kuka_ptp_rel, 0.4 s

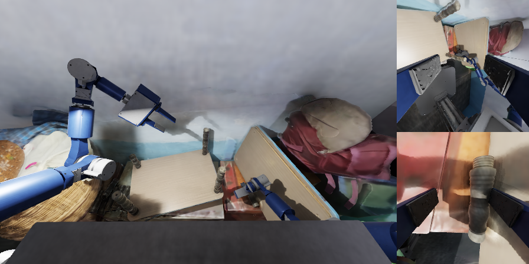R joints -79 86 73 -51 -10 49 5, 475 -315 -73, 26 -18 -95, 26 -93 25, 86. L joints -140 -96 101 -91 -54 114 -49, 550 134 500, 1 -70 -71, 2 -71 70, 69. Torso joints 384. Base. Camera 118 -2 889, 70 0 -71, 0 -100 -1

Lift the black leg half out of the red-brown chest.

R: PTP_REL {A1 -0.11, A2 0.65, A3 -0.24, A4 -0.32, A5 -1.31, A6 0.44, A7 1.05}
R: GRIP(86.0)
L: GRIP(68.7)
